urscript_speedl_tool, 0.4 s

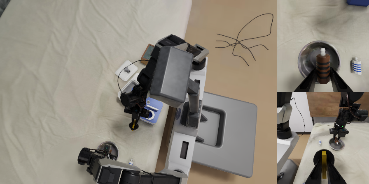R -20 816 84, -18 71 -68, -97 0 25, 8. L -169 955 -79, 1 100 5, 97 0 -26, 26. Camera 1051, 0 96 29, 100 0 0

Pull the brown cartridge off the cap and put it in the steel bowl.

speedl(in_tool([0.000, 0.000, 0.000, 0.00, 0.00, 0.00]), a=5) # right
rq_move(255) # right
speedl(in_tool([-0.015, -0.014, 0.008, 0.00, -0.10, 0.00]), a=5) # left
rq_move(216) # left
